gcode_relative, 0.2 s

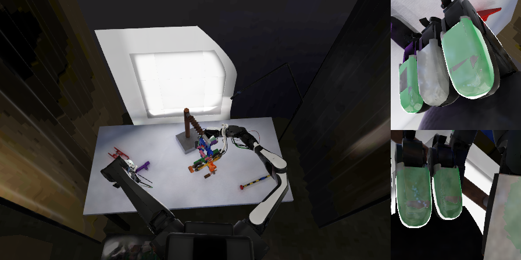R 464 27 183, -44 89 15, -76 -46 46, 17, tips 45 98 72, 49 54 77, 24 79 11, 36 79 -5, 51 78 -21. L 340 462 10, 11 -13 -99, 77 64 0, 16, tips 21 -97 66, 22 -52 69, 16 -78 7, 32 -76 -5, 50 -74 -17. Camera -192 45 1306, 56 2 -83, 3 -100 0

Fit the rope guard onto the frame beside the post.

T1 G91 G1 X0.0 Y0.0 Z0.0 A0.0 B0.0 C0.0 S0.0
T2 G91 G1 X-0.7 Y-0.5 Z2.6 A0.0 B0.0 C0.0 S0.0
